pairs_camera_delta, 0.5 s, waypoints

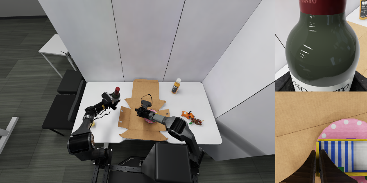R 60 173 1026, 15 17 97, 94 28 -19, 4. L -162 46 918, 58 -38 72, 69 70 -19, 60. Camera 1022, -1 -55 -84

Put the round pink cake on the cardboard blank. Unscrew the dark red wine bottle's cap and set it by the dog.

R: position x=+2 y=+1 z=-10 rotation rx=-0.6 ry=+0.8 rz=+0.4 grip=+16 | L: rotation rx=-0.1 ry=+0.0 rz=+0.1 grip=-41
